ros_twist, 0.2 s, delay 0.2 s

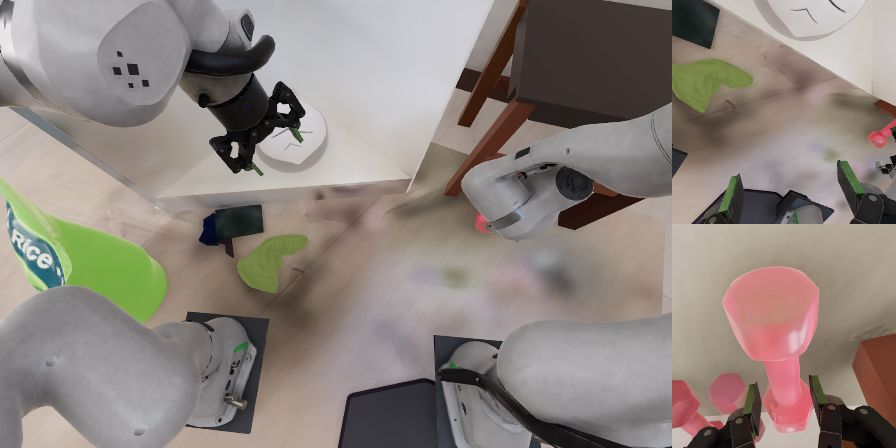R 480 -418 65, 38 -9 -92, 23 97 -1, 49. L 345 146 418, 4 -20 -98, 70 -69 17, 87. Camera 63 7 824, 36 6 -93, 9 -100 -3

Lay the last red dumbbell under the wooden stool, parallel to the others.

right_twist: {linear: {x: -0.131, y: 0.033, z: 0.046}, angular: {x: 0.05, y: 0.17, z: 0.00}}
right_gripper: {position: 0.031}
left_twist: {linear: {x: 0.000, y: 0.000, z: 0.000}, angular: {x: 0.00, y: 0.00, z: 0.00}}
left_gripper: {position: 0.086}
